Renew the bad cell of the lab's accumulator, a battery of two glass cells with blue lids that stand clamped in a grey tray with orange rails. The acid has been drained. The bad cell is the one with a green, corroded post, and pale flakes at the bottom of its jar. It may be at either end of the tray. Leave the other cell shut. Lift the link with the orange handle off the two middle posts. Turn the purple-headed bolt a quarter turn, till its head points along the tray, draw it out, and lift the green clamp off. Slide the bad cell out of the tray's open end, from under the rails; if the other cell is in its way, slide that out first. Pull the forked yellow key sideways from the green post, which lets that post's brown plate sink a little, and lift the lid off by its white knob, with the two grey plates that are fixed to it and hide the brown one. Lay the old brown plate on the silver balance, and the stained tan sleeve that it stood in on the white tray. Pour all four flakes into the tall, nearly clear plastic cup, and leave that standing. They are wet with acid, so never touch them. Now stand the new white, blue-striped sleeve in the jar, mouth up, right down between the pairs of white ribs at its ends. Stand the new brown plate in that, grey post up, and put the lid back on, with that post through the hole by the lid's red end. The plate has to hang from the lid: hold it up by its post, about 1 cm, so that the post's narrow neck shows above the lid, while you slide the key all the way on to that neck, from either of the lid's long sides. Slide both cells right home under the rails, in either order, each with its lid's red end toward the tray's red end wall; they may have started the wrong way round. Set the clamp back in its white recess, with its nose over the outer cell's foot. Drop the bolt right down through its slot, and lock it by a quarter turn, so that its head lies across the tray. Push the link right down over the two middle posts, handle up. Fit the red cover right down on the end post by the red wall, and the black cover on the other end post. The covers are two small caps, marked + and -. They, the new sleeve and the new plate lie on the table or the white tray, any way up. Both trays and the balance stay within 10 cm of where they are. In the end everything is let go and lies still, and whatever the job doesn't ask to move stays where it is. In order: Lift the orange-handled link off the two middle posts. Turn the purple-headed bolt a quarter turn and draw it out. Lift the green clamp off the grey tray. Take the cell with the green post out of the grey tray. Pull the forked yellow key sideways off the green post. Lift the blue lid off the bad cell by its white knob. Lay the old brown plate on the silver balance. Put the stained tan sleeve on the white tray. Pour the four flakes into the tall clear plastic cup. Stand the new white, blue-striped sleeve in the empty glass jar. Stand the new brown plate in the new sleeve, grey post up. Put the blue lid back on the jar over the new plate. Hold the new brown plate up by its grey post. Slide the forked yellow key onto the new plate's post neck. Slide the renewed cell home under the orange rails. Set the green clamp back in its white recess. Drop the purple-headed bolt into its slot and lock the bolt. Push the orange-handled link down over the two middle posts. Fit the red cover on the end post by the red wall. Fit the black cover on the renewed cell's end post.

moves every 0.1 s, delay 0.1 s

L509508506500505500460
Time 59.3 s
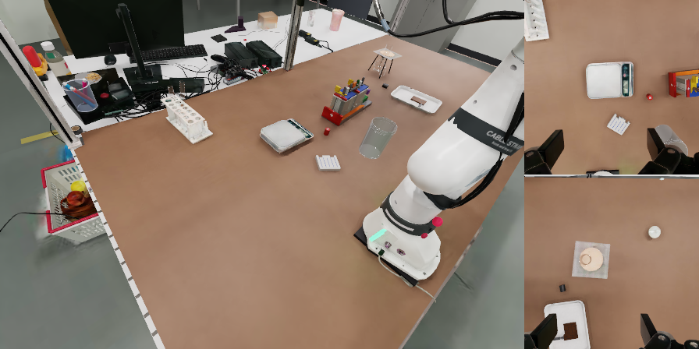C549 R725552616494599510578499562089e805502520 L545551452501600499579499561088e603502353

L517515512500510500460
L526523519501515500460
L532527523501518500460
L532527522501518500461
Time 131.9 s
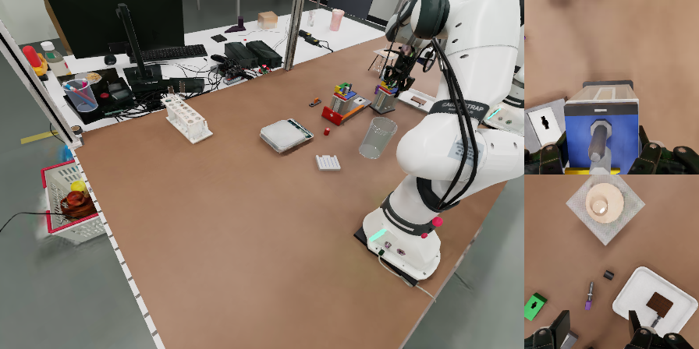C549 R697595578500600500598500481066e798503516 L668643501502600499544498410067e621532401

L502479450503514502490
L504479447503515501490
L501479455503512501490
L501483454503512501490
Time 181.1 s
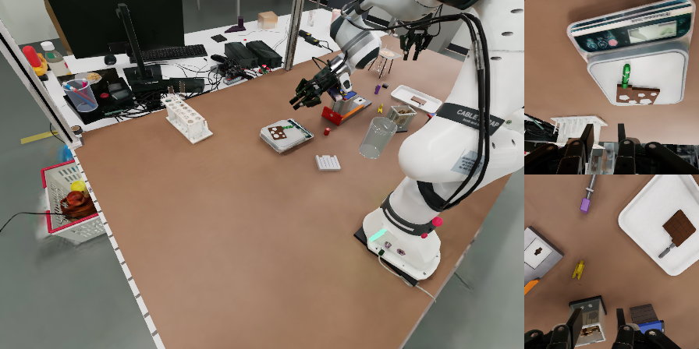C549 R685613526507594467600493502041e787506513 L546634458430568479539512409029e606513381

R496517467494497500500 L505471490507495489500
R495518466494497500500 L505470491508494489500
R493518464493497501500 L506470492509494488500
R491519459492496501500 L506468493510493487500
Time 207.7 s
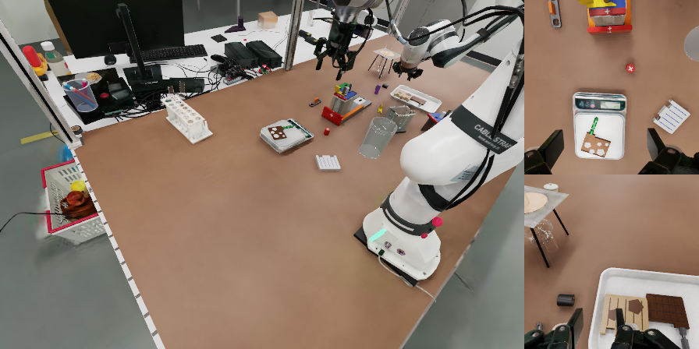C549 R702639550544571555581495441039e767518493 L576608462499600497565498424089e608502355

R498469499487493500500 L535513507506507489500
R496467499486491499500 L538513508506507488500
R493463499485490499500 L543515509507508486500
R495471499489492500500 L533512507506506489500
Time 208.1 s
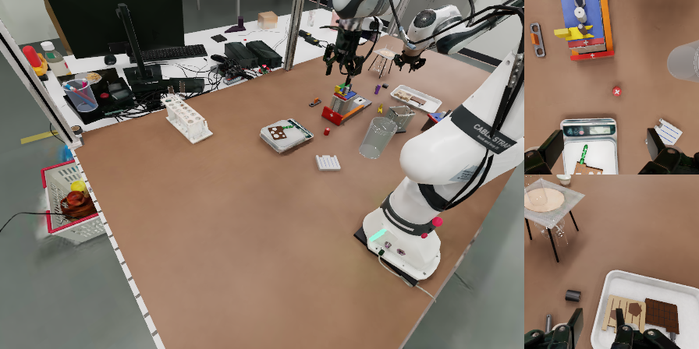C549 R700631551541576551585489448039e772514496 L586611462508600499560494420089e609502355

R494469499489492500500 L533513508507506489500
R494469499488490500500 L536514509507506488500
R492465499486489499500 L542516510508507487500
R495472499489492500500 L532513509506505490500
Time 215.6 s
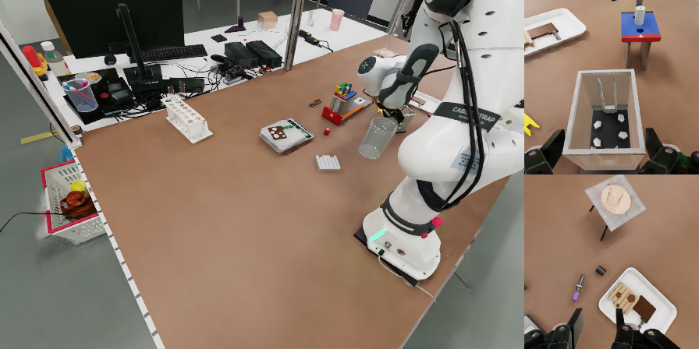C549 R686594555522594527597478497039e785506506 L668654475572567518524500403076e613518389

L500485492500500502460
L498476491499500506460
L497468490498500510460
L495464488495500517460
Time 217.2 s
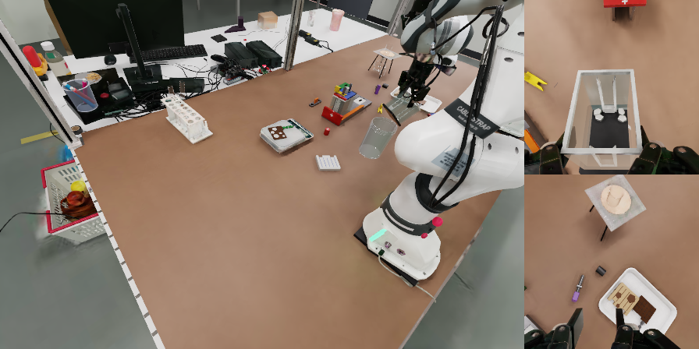C549 R686595555522594527597478497039e785506506 L663629468507600501521500402067e623506367

L465419478499498509490
L470436481500498506490
L466442475500498506490
L460448470500499505490
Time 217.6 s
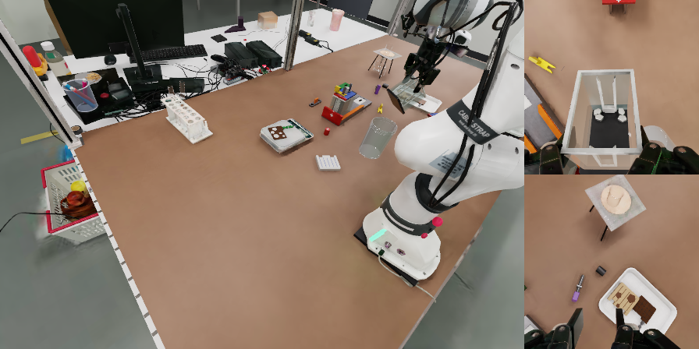C549 R686595555522594527597478497039e785506506 L657610465503600501522500402067e620503357

L453461464499500505490
L448470460499500505490
L447479457500501505490
L448485456500501505490
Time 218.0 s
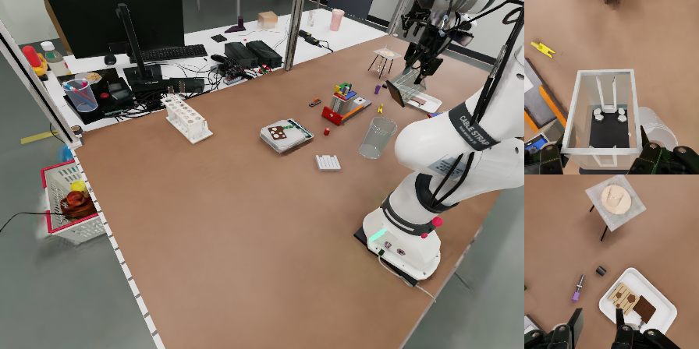C549 R686594555522594527597478497039e785506506 L649602459502600500522500402067e617501349

L449489455500501505490
L449491454500501504490
L458491462500501504490
L458495462500501504490
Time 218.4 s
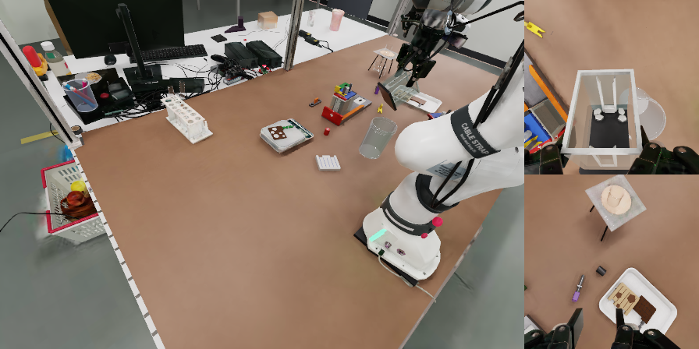C549 R686594555522594527597478497039e785506506 L635601449500600500522500402067e613500337

L458498461500501504490
L455502459500501504490
L463500467500501503490
L465506469501501504490
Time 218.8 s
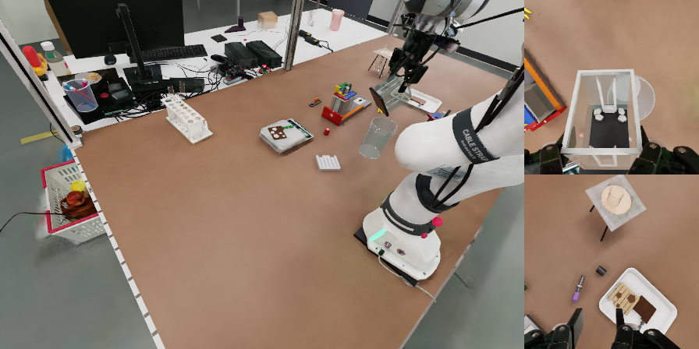C549 R686594555522594527597478497039e785506506 L626603441499600499522499402067e611500329

L468510472501502504490
L469514474501502505490
L473512478501502504490
L477511482501501506490
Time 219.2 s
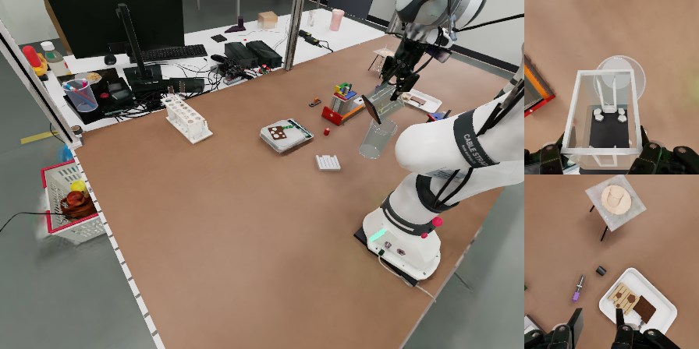C549 R686594555522594527597478497039e785506506 L619608435497600498521498402067e610501324

L481509485501501507490
L484507488501501508490
L486506490502500508490
L487504492502500508490
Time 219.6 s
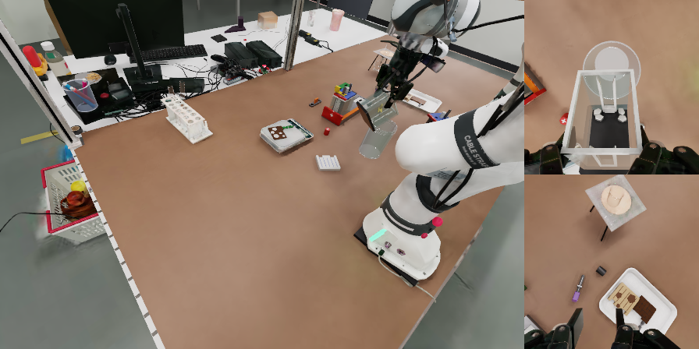C549 R686594555522594527597478497039e785506506 L616613432493600497519498402067e610501323

L488502493502499507490
L489502494501499509490
L491502496500498512490
L492503497500498513490
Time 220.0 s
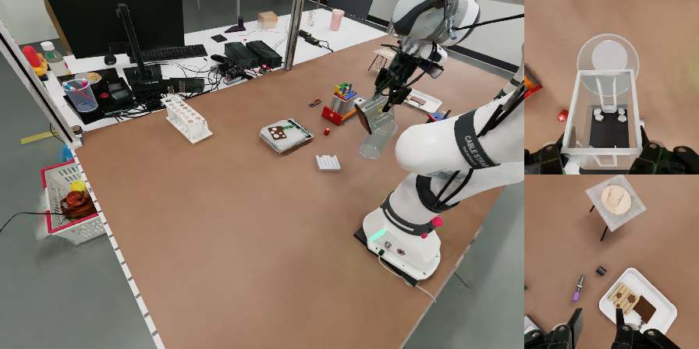C549 R686594555522594527597478497039e785506506 L615615430488599497518499402067e611501324

L493501498500498511490
L492499498500498508490
L490496499501498506490
L489494500501498505490
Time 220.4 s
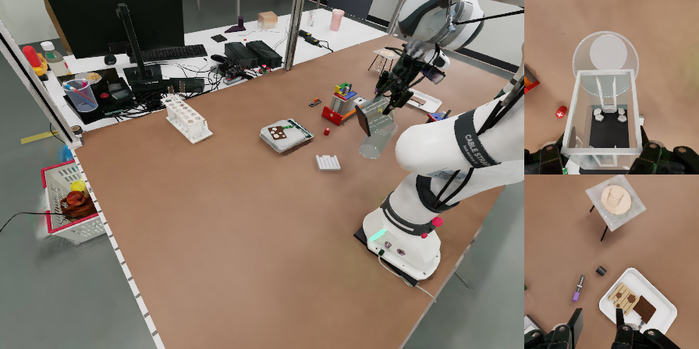C549 R686594555522594527597478497039e785506506 L616617430482598496518499402067e612501325

L489494500501498504490
L490494500501498504490
L490494500501498504490
L491494500501498504490
L491494500501499504490
L491494500501499504490
L491494500501499504490
L491494500501499504490
L491494500501499504490
L492494499501498504490
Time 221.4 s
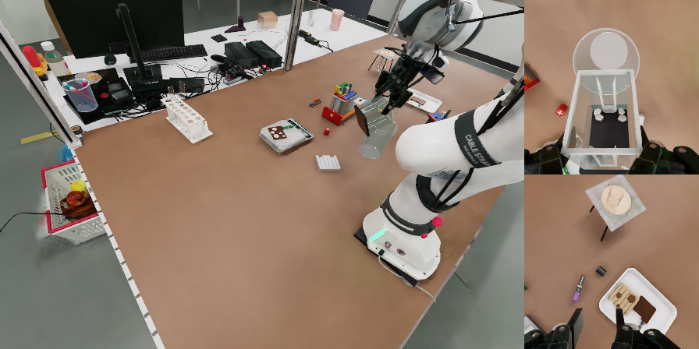C549 R686594555522594527597478497039e785506506 L615616430481598496518500402067e612501325

L494494499501498503490
L496495498
L498495498
L498495498
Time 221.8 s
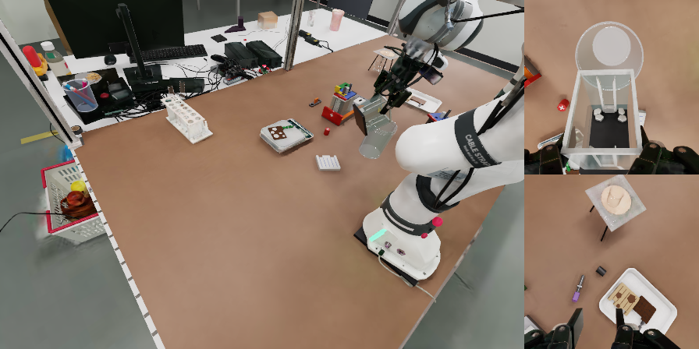C549 R686594555522594527597478497039e785506506 L614616430479598497519501402067e612501325

L498495498
L498495498
L498495498
L499496497
L499497497
L499498497
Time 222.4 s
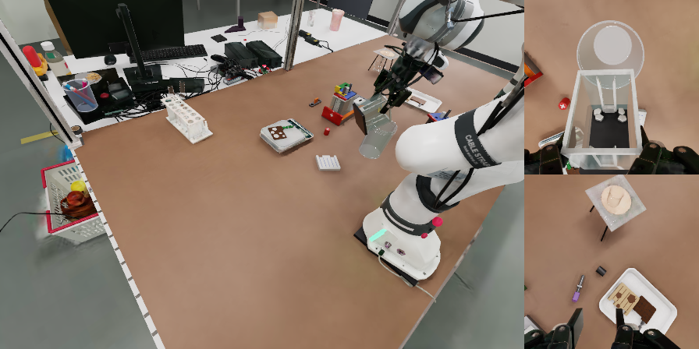C549 R686594555522594527597478497039e785506506 L613615430479598497520502402067e612501324

L500499498
L500500498
L500500498
L501499500498500505490
L502497501497500510490
L504495505496500517490
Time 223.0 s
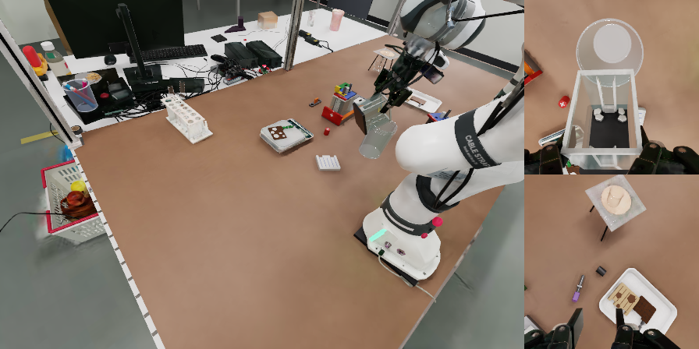C549 R686594555522594527597478497039e785506506 L613614430475597497520502402067e613501325

L506495509495500521490
L509497511494500524490
L511498512493499525490
L514500511492499526490
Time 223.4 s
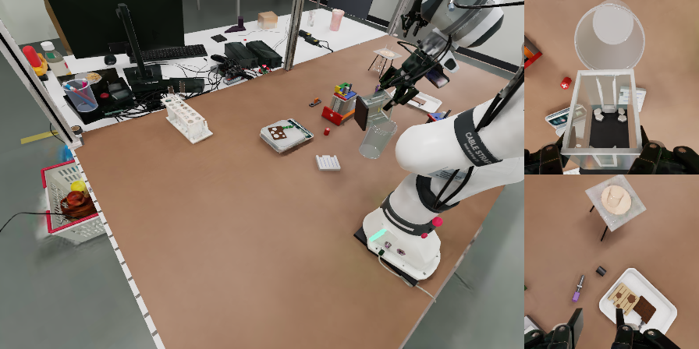C549 R686594555522594527597478497039e785506506 L614611430452588495519504402067e616500331

L516502511492499526490
L518504511492499526490
L520507510491499526490
L522508509491499526490
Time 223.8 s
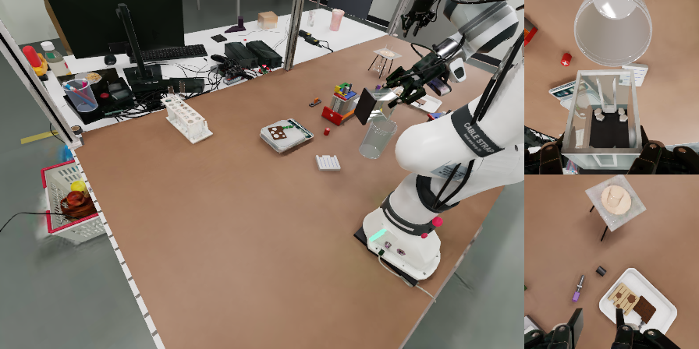C549 R686594555522594527597478497039e785506506 L617609431432573491519505402067e621501344

L523510508491499527490
L523510507490499527490
L524511506490499527490
L524511506490499527490
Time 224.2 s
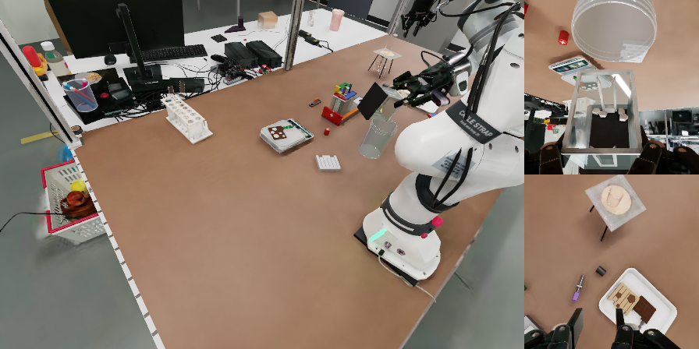C549 R686594555522594527597478497039e785506506 L623608433413548487518506402067e628506365

L524512505490499528490
L523513504490499528490
L523514504490499527490
L517513503491498520490
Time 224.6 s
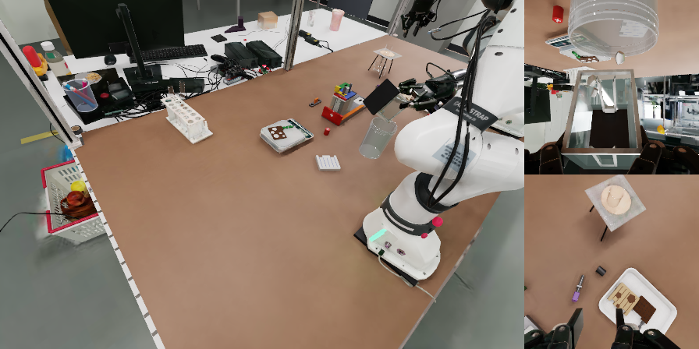C549 R686594555522594527597478497039e785506506 L628608433404526485517506402067e636515379

L515512502492498519490
L512509502492498517490
L511507501492498517490
L510507500493498513490
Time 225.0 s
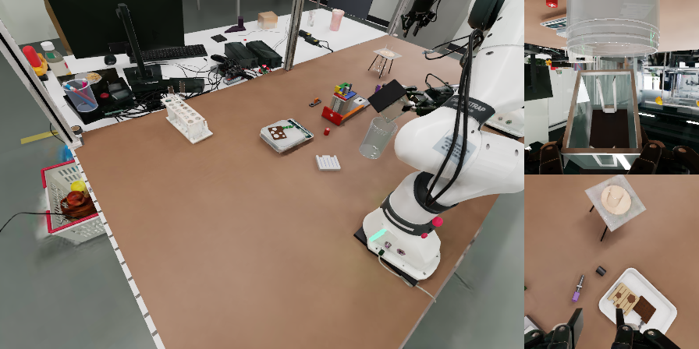C549 R686594555522594527597478497039e785506506 L633610434401505484516505402067e644527390

L508510498494498512490
L505511497494499512490
L504512496493499513490
L503511496494499510490
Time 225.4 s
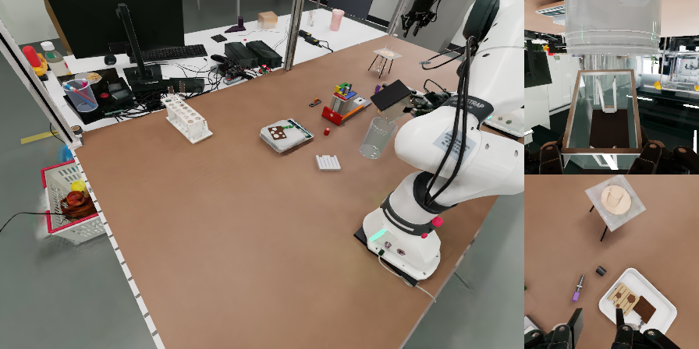C549 R686594555522594527597478497039e785506506 L634612434402495483517505402067e648533393

L503509496494499507490
L502507497495499505490
L501503497495499503490
L501502497496499503490
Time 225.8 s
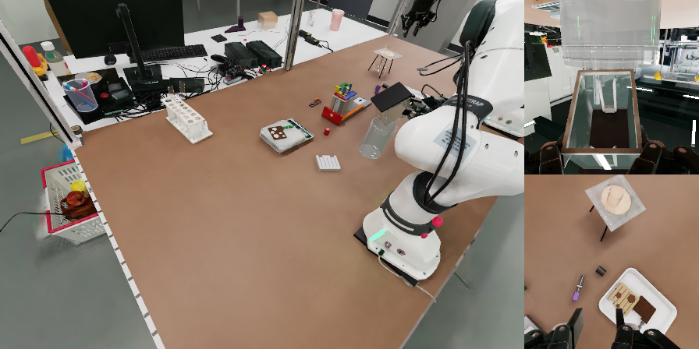C549 R686594555522594527597478497039e785506506 L635614434402491483517505402067e650537395

L501502497495499503490
L500503497495499503490
L500503496495499503490
L500504496495499503490
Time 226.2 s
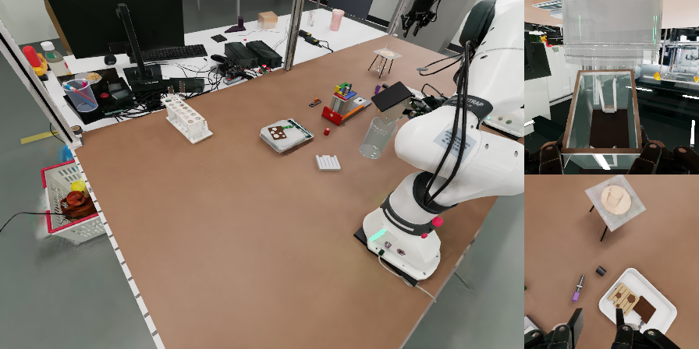C549 R686594555522594527597478497039e785506506 L635613435402491483517506402067e650537395

L500504496495499503490
L501504496495499503490
L501504496495499502490
L501504496495499502490
L501504496495499502490
L500504496495499503490
L500505495495499503490
L500505496495499502490
L501504496495499502490
L501503496495499502490
L501502497495499501490
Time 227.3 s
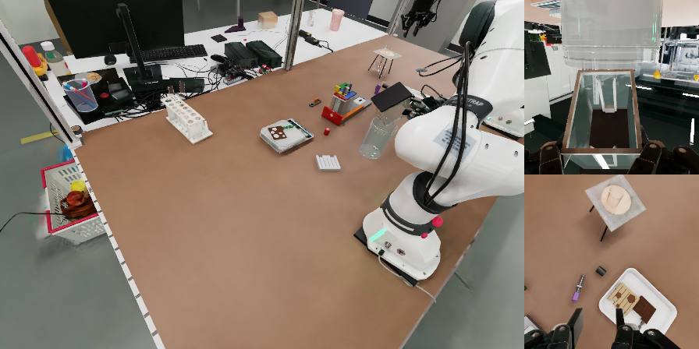C549 R686594555522594527597478497039e785506506 L635614434402490483517505402067e650537395

L501502497496499501490
L500502497496499501490
L500502497496499501490
L500502497495499501490
L500502497495499501490
L500502497495499501490
L495503494496499497490
L490504492497499492490
L486501491499500484490
L481497489501500477490
L479490487502500472490
L477485485503500470490
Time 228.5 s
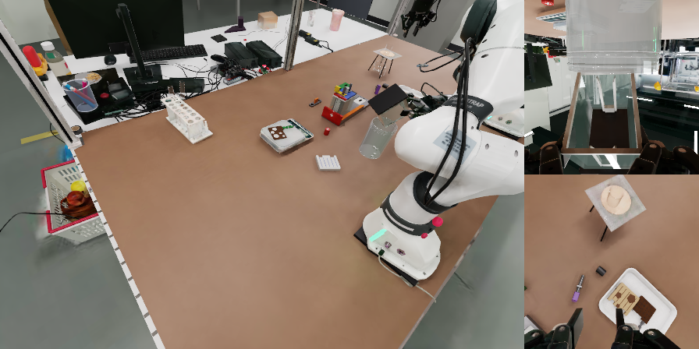C549 R686594555522594527597478497039e785506506 L633615435402505483518505402067e645530391

L477484483503500469490
L477487481503501470490
L478491480503502470490
L479494480503502471490
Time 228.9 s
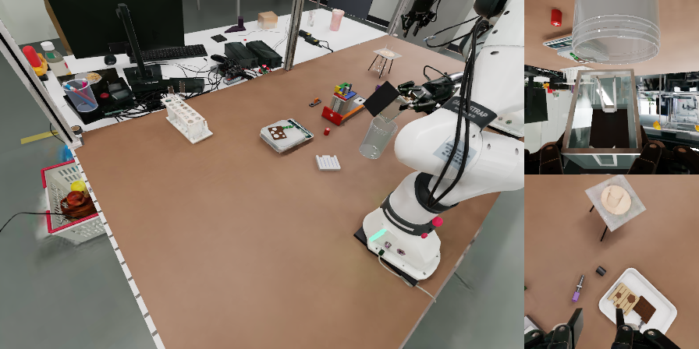C549 R686594555522594527597478497039e785506506 L628610434407534483520504402067e634515378

L479495480504502471490
L479495481504502471490
L484493487505502471490
L490490492506502471490
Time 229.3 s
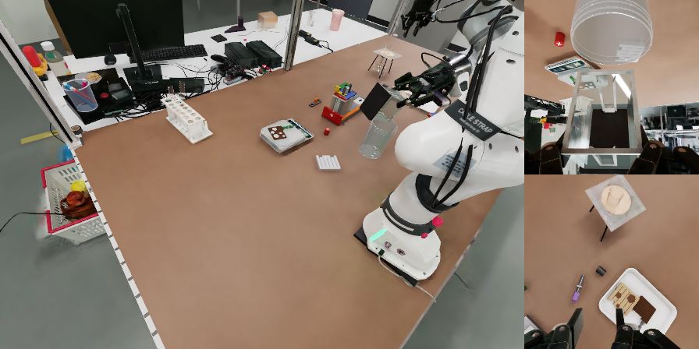C549 R686594555522594527597478497039e785506506 L623608433420558485521503402067e626505361

L501491500508502471490
L511493506509502471490
L522493514510501472490
L530492520511500473490
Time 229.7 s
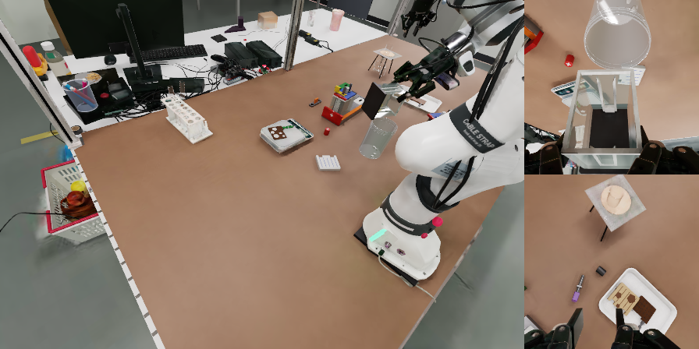C549 R686594555522594527597478497039e785506506 L625604435439578490522505402067e621501346

L525495516508500480490
L526492519508500480490
L529489523509499478490
L525490521507499481490
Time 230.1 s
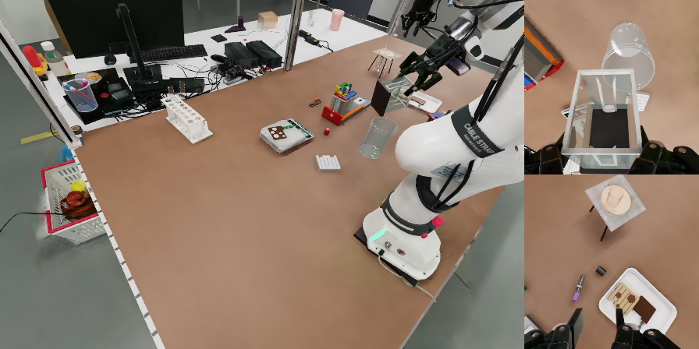C549 R686594555522594527597478497039e785506506 L631602440453588496523508403067e620500340

L526487525508499480490
L529486528509499477490
L533495531511498474490
L532504531511498473490
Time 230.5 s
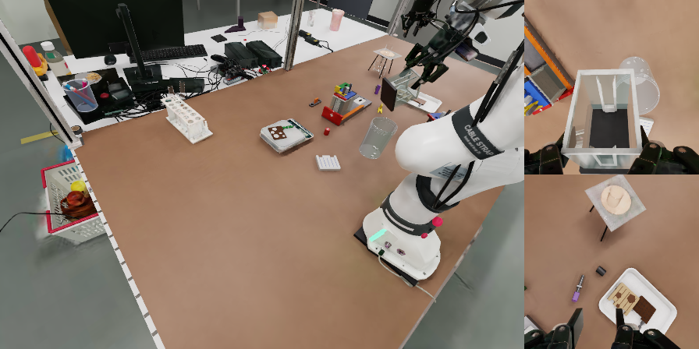C549 R686594555522594527597478497039e785506506 L641598447474597503527510404067e618500338

L529519528511497473490
L526532524511497473490
L518530516508497480490
L516533515508497480490
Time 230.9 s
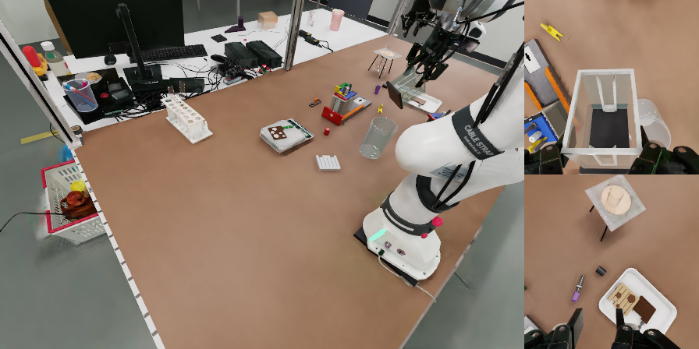C549 R686594555522594527597478497039e785506506 L648604454498599511532511406067e617500339

L519534517509496478490
L517527516508497481490
L516531517508496481490
L517533519508496479490
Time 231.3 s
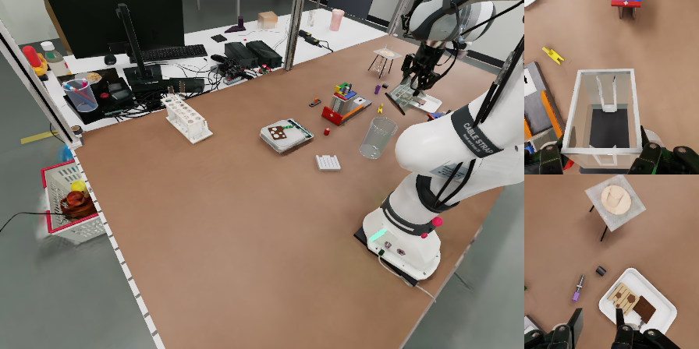C549 R686594555522594527597478497039e785506506 L654614457516597516535509407067e617500343

L514526517508496483490
L512530519508495483490
L513533521508494481490
L509527519508495484490
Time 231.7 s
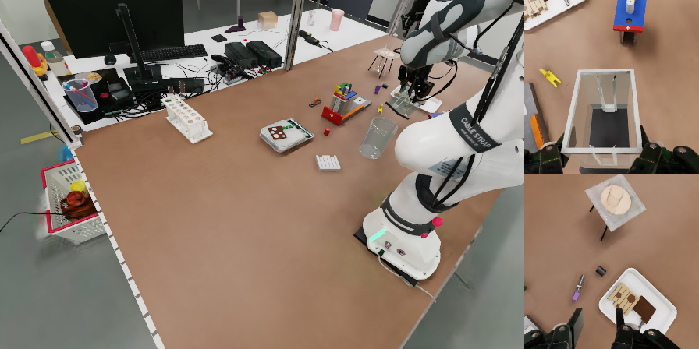C549 R686594555522594527597478497039e785506506 L660621460533592520537506407067e618501349

L507532521508494484490
L507534523508494483490
L504527523507494486490
L504531525506494486490
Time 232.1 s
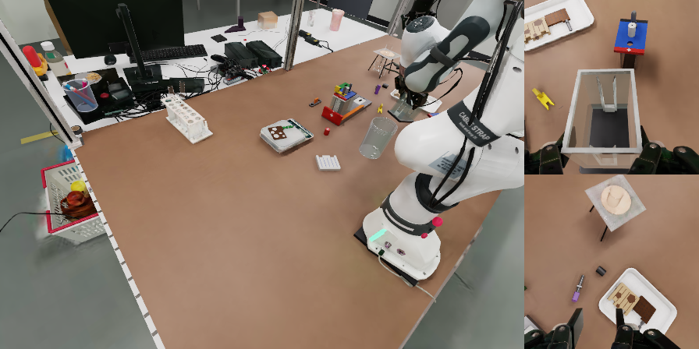C549 R686594555522594527597478497039e785506506 L666631463553581526540504408067e620503359

L505534527505494484490
L503528523504494487490
L498531521503494490490
L496530519503494492490
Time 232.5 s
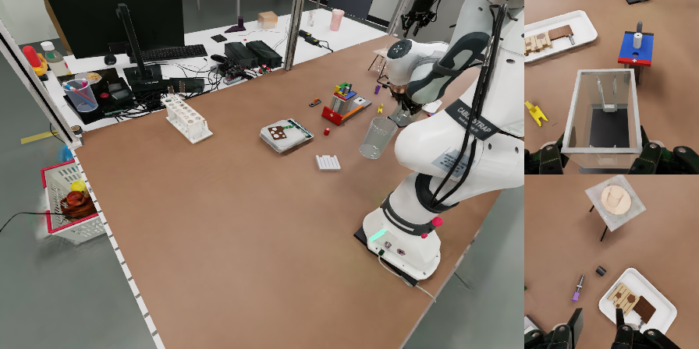C549 R686594555522594527597478497039e785506506 L670640467563572530541501409067e622507370

L495528516502495492490
L493522513501495495490
L491520510500495497490
L490517509500494498490
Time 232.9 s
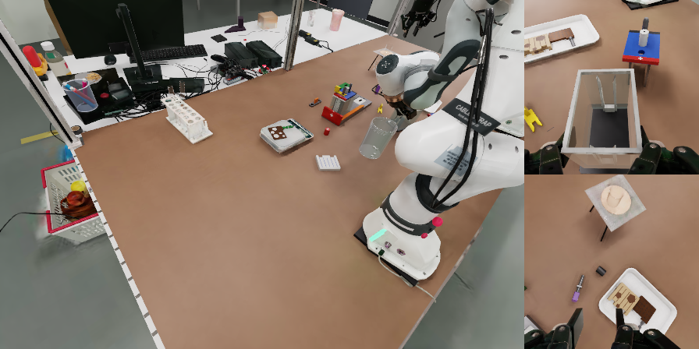C549 R686594555522594527597478497039e785506506 L672647470567568531541500409067e623511377

L490516507500494499490
L490515505500495499490
L489515504500495499490
L489511504499495500490
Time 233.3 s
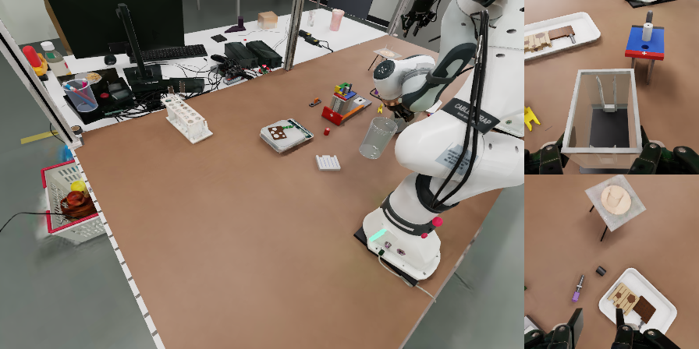C549 R686594555522594527597478497039e785506506 L672650470568567531542501409067e623513380

L488511504499495500490
L488511504499495500490
L488512504499495500490
L488511504499494500490
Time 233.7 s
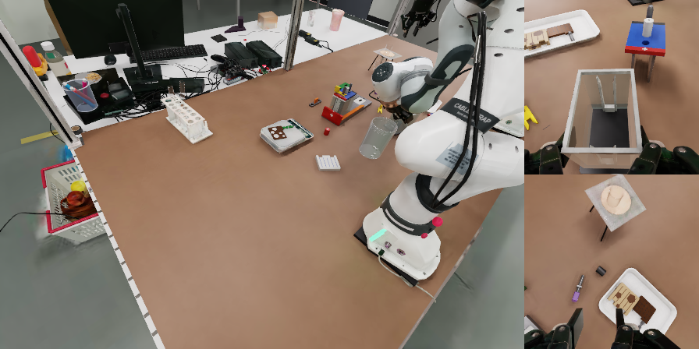C549 R686594555522594527597478497039e785506506 L672652471568567531541501409067e624514382

L489508504499494500490
L489506503499494500490
L489505503500495500490
L489504503500495500490
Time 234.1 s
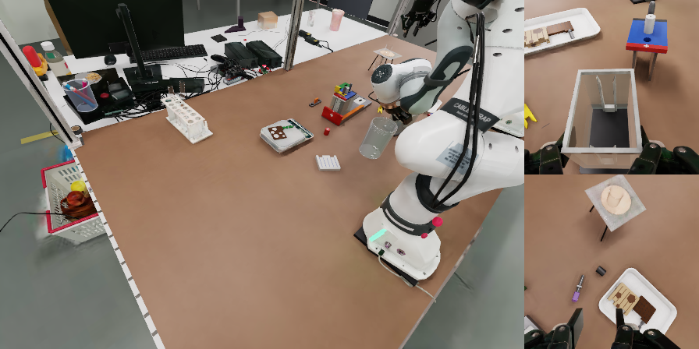C549 R686594555522594527597478497039e785506506 L672653471568567531542501409067e624514383

L488504502499495500490
L488505502499495500490
L488505502499494500490
L488505502499494500490
L488505502499495500490
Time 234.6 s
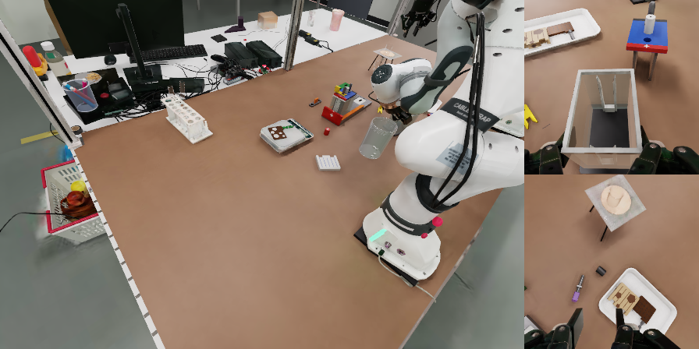C549 R686594555522594527597478497039e785506506 L672653471568567532542501409067e624514383

L488505502499495500490
L488505502499495500490
L489505502499495500490
L489505502499495500490
L488505502499495500490
L488505502499495500490
L488505502499495500490
L488505502499495500490
L488505502499495500490
L490504501499495500490
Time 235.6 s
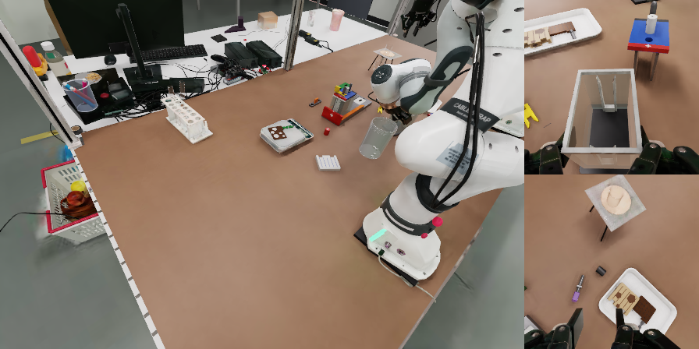C549 R686594555522594527597478497039e785506506 L671653472567566533543501410067e623514383

L493503500499497500490
L496502498
L498502498
L498502497
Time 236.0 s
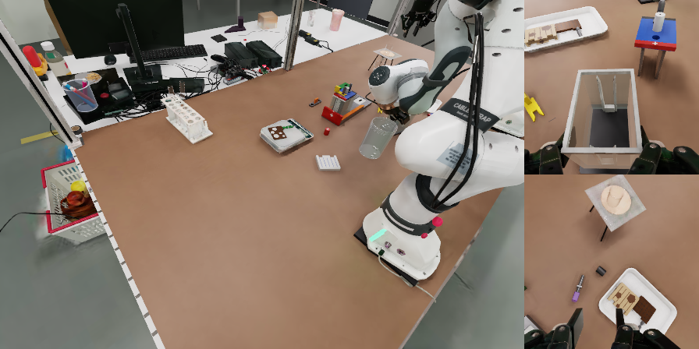C549 R686594555522594527597478497039e785506506 L670654472567566534545500411067e623515383

L498502497
R504502492495498500500 L498502497499499501522
R509504484491497501500 L498502497499499501522
R515506473486495501500 L492496494499499501522
R523507466482493502500 L487490491499499501515
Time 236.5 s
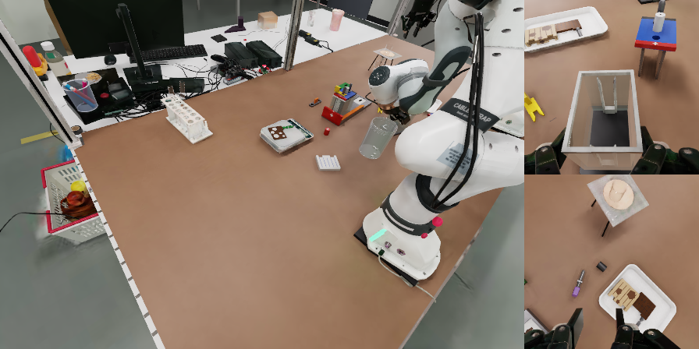C549 R686595551522595522597477501039e786506506 L670654472567566534545500411082e623514383

R529508459478492504500 L478481486499499501506
R533508455476492505500 L472474479
R527505467483494505500 L477479476497500501500
R526505469484494506500 L476474473493500502500
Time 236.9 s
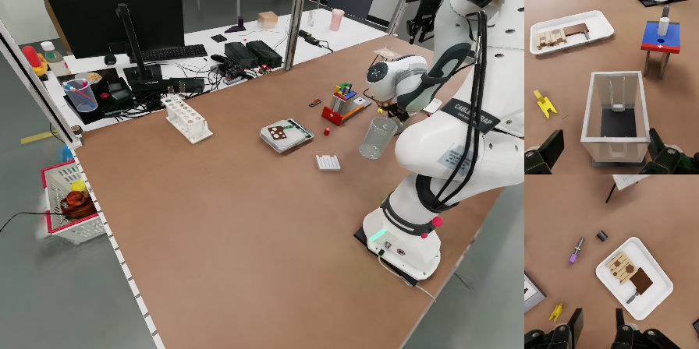C549 R692598540520598504597480513039e791504508 L664648473566565536546502411089e621512379

R524507468483494507500 L475471471489500503500
R520508470485495507500 L477473472489500503500
R521508471485495507500 L475469473487499504460
R521508470485495508500 L474468471484499505460
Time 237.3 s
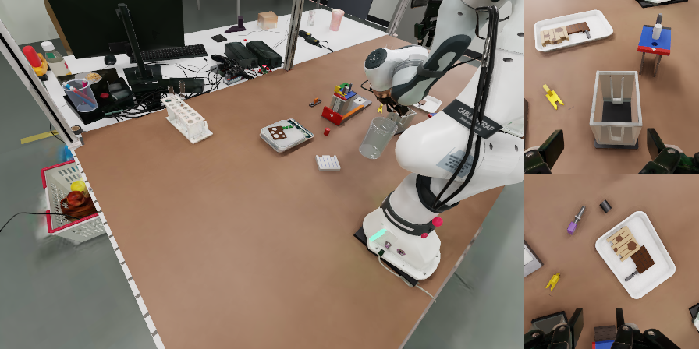C549 R697599531517598490596485522039e798502509 L657640470565569531546497411086e618507370

R521508471485496508500 L474468472483498505460
R522508469484496509500 L471467472482498506464
R523508468483495509500 L468468471481497507473
R522508470485496509500 L470472472482497507482
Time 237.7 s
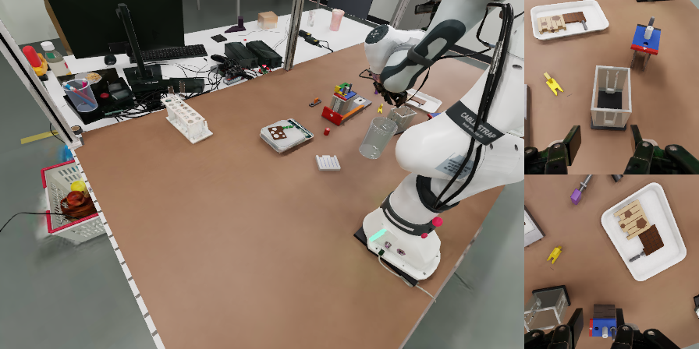C549 R701601522513596475595495529039e804501511 L649629465561577519546486412048e615503361

R522508469485496509500 L465478472481496508492
R522508468485496509500 L462483473480496508500
R520507471486497508500 L464488477482497508500
R518507474488498508500 L460494479482497508500
